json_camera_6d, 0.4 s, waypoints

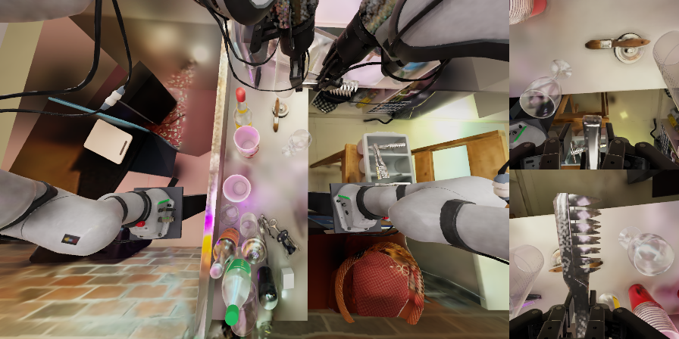R 197 -263 441, -19 11 97, -15 98 -14, 21. L 138 -268 437, 34 23 91, 15 -97 18, 42. Camera 905, 3 -14 -99
{"right": {"position": [0.197, -0.263, 0.441], "rotation": [0.969, 0.174, 0.174, -0.150, 0.978, -0.143], "gripper": 0.021}, "left": {"position": [0.138, -0.268, 0.437], "rotation": [-0.926, -0.078, 0.369, 0.154, -0.971, 0.183], "gripper": 0.042}}

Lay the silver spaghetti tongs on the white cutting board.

{"right": {"position": [0.197, -0.263, 0.441], "rotation": [0.970, 0.172, 0.173, -0.148, 0.979, -0.142], "gripper": 0.000}, "left": {"position": [0.139, -0.275, 0.439], "rotation": [-0.926, -0.087, 0.367, 0.151, -0.978, 0.147], "gripper": 0.042}}
